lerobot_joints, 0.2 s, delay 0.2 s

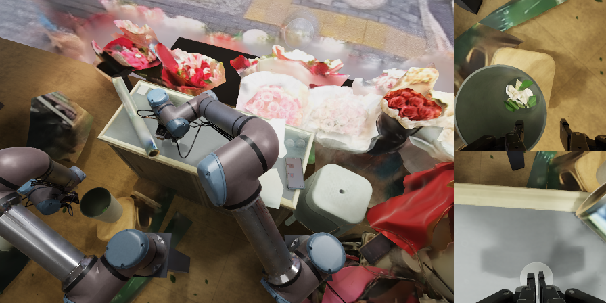R joints 128 -44 73 -119 -89 54, 509 261 24, 0 0 -100, 26 97 0, 6. L joints 142 -31 102 -158 -93 28, 261 836 -240, 2 -7 -100, -42 90 -7, 45. Camera -81 -23 1033, 46 3 -89, 2 -100 -2
{"right_j1.pos": 127.8, "right_j2.pos": -43.8, "right_j3.pos": 72.7, "right_j4.pos": -118.6, "right_j5.pos": -89.5, "right_j6.pos": 53.7, "right_grip.pos": 6, "left_j1.pos": 142.1, "left_j2.pos": -31.0, "left_j3.pos": 102.0, "left_j4.pos": -158.4, "left_j5.pos": -93.1, "left_j6.pos": 27.9, "left_grip.pos": 52}

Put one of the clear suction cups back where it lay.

{"right_j1.pos": 127.9, "right_j2.pos": -43.7, "right_j3.pos": 72.7, "right_j4.pos": -118.6, "right_j5.pos": -89.4, "right_j6.pos": 53.7, "right_grip.pos": 7, "left_j1.pos": 142.1, "left_j2.pos": -32.3, "left_j3.pos": 102.5, "left_j4.pos": -157.7, "left_j5.pos": -93.0, "left_j6.pos": 27.9, "left_grip.pos": 52}
